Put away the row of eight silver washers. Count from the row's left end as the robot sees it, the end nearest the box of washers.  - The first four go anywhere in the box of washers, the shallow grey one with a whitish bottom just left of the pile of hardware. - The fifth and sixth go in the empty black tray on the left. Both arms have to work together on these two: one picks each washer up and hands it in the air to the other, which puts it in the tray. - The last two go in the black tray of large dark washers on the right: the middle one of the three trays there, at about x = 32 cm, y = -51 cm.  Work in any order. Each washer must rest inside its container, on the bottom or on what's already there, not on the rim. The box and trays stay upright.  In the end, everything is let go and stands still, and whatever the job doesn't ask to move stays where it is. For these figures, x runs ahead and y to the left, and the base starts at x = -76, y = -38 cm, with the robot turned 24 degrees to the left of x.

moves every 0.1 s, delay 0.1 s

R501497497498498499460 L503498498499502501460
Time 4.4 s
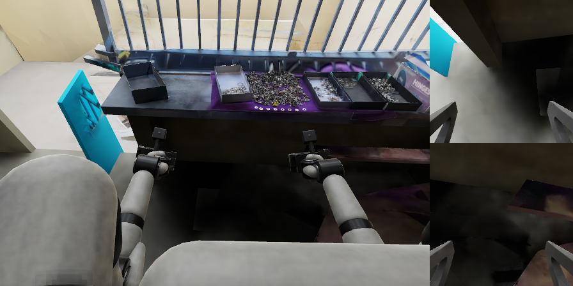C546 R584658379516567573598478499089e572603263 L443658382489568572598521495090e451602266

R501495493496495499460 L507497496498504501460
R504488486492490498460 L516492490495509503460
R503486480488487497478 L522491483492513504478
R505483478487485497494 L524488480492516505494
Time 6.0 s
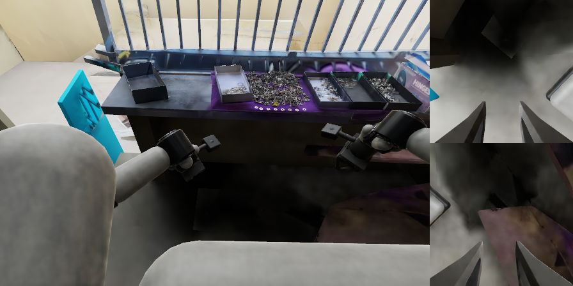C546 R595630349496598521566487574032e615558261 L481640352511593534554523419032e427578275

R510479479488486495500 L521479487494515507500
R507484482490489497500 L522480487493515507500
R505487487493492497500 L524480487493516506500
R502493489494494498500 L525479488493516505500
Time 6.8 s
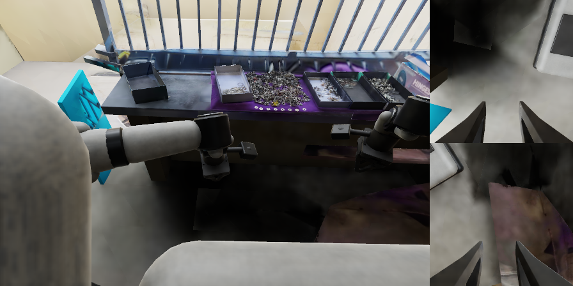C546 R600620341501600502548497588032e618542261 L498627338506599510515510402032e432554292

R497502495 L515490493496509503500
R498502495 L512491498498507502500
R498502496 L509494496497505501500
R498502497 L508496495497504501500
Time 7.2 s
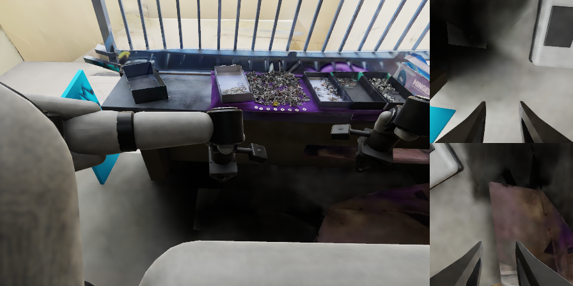C546 R600620340501600502548498588032e618541261 L502625335503600506505506400032e435547296

R498501498 L507496497498504501500
L508497496498504501500
L505498497498503501500
L505497497498503501500
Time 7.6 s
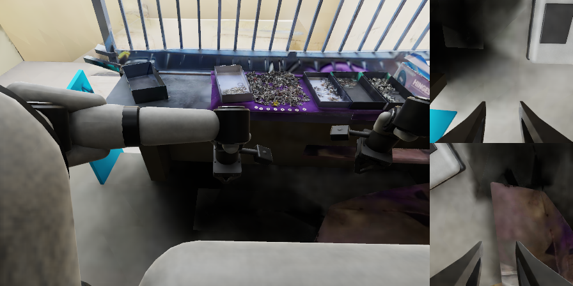C546 R599621340500600501547499588032e618541261 L505623333501600503500503400032e438545298

L505497497498503501500
L505498498498503501500
L503499498e505491503
Le503493502
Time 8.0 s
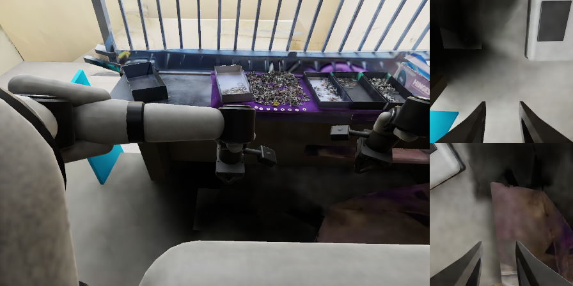C546 R599621340500600501547499588032e618541261 L506622332500600501496501400032e439543299

L501499502
L501500503
L501500503
hold
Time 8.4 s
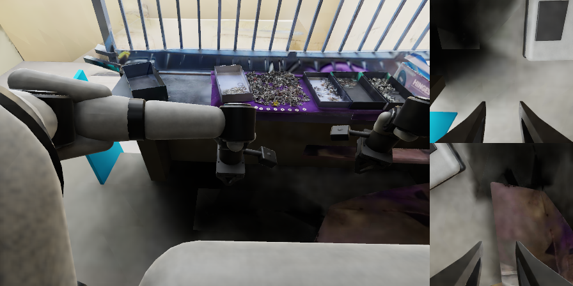C546 R599621340500600501547499588032e618541261 L506622331500600500496500400032e440542299

hold
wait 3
B505499498
B510499497
B515499496
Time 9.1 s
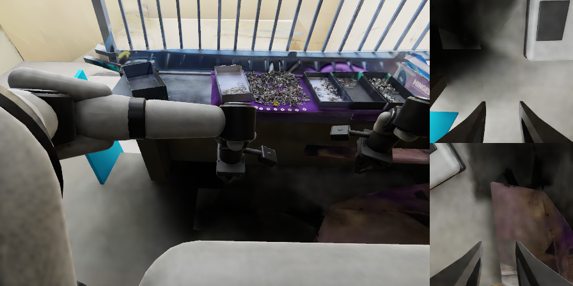C546 R599621340500600501547499588032e618541261 L507622332500600500496500400032e440541300

B518498496
B519498496
B519498496
B519498496
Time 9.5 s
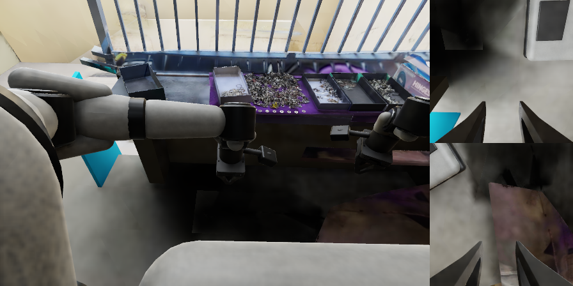C546 R600620345500600501548499588032e618541266 L507622338500600500495500400032e441541306

B519498496
B519497496
B519497496
B519497496
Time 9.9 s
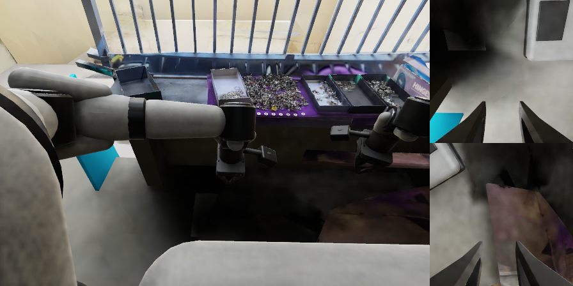C546 R601625342500600501548499588032e619546263 L509627335500600500495500400032e442546303

B519498496
B519498496
B519498496
B519498496
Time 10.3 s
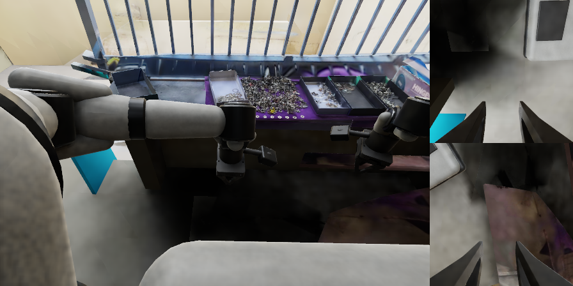C547 R603621341500600501547499588032e622542263 L511623334500600500496500400032e444542301

B519498496
B519498496
B519497496
B519497496
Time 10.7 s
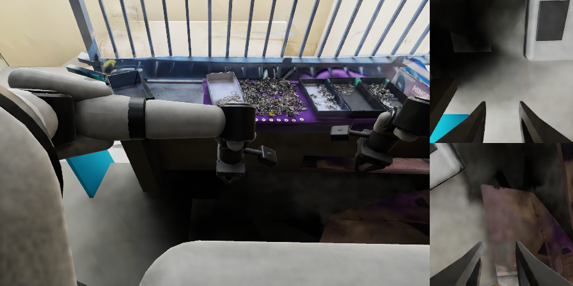C546 R602621340500600501548499588032e621542261 L510623333500600500495500400032e443542301

B519497496
B519498496
B519498496
B519498496
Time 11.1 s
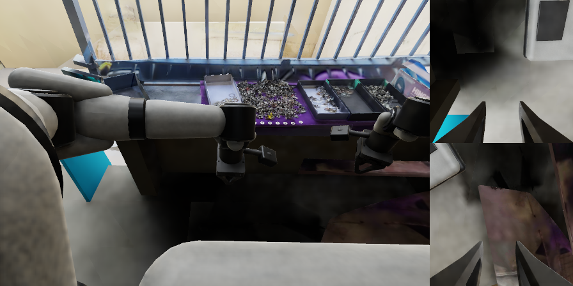C546 R600621341500600501547499588032e619542262 L508623333500600500496500400032e441542300

B519498496
B519498496
B519498496
B519497496
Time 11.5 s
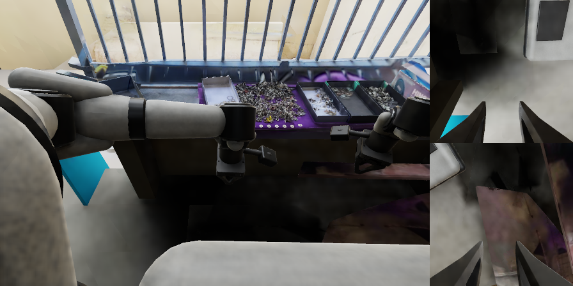C546 R604624342500600501547499588032e623544264 L512625334500600500496500400032e445544301

B519497496
B519497496
B519498496
B519498496
